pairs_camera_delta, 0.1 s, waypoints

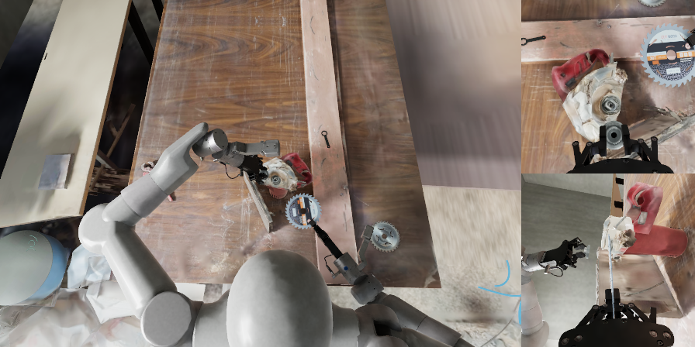R 174 167 1011, -59 -74 32, 17 27 95, 1. L 8 -5 1009, 58 29 76, 3 92 -38, 20. Camera 1187, 0 -38 -92

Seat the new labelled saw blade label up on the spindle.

R: position x=-20 y=-9 z=-2 rotation rx=-3.7 ry=-4.9 rz=+4.6 grip=-1 | L: position x=+1 y=+0 z=+0 rotation rx=-0.1 ry=+0.1 rz=-0.1 grip=-9
